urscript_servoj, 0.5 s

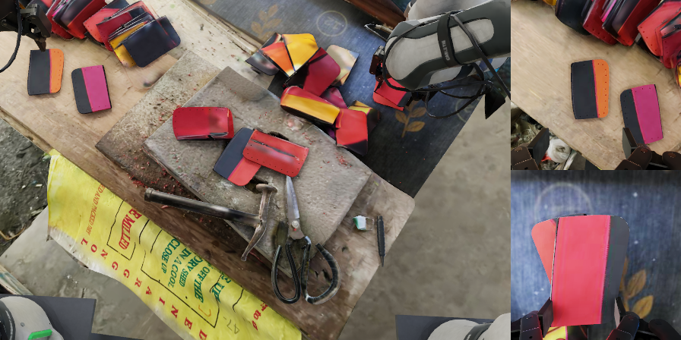R joints -3 25 11 -129 -12 152 48, 522 -297 32, -2 -2 -100, -51 -86 3, 67. L joints 24 12 -18 -133 6 143 -6, 515 442 124, -1 0 -100, 11 -99 -1, 82. Camera -1 1 876, 37 -2 -93, 5 -100 4
servoj([-0.0474, 0.4449, 0.1968, -2.2525, -0.2019, 2.6486, 0.8402]) # right
rq_move(65) # right
servoj([0.4250, 0.2030, -0.3121, -2.3188, 0.1118, 2.4919, -0.0967]) # left
rq_move(21) # left

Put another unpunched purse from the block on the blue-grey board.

servoj([-0.0349, 0.4987, 0.1875, -2.2131, -0.2204, 2.6747, 0.8428]) # right
rq_move(121) # right
rq_move(20) # left
